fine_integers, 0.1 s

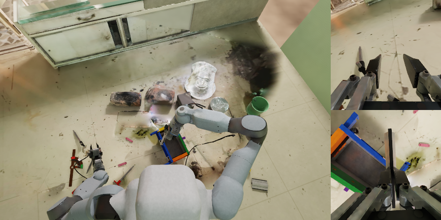R 386 -9 313, -13 32 -94, 37 89 25, 5. L 373 540 114, 84 41 -36, 31 -90 -30, 36. Camera 46 15 1509, 41 -2 -91, 0 -100 2
38594,-859,31283,-5203,-28763,-4404,511,37271,53953,11379,-22823,-1386,-14516,3574

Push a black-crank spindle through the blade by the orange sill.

38586,-867,31272,-5181,-28761,-4396,0,37428,56935,10544,-23503,-3397,-13667,3589
